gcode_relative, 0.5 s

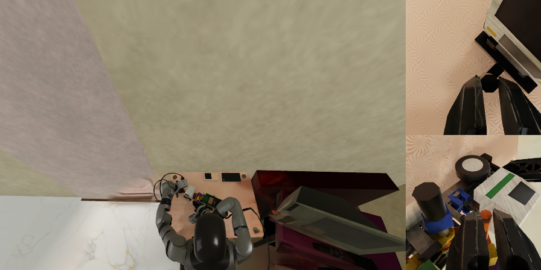R 264 86 88, 63 48 -61, 24 63 74, 9. L 356 172 45, 19 -46 -87, -93 -37 -1, 13. Camera -55 50 1145, 64 0 -77, 2 -100 2

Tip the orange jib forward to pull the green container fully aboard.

T1 G91 G1 X2.2 Y6.6 Z-6.7 A-12.7 B5.5 C-1.0 S5.8
T2 G91 G1 X0.0 Y0.0 Z0.0 A0.0 B0.0 C0.0 S0.0
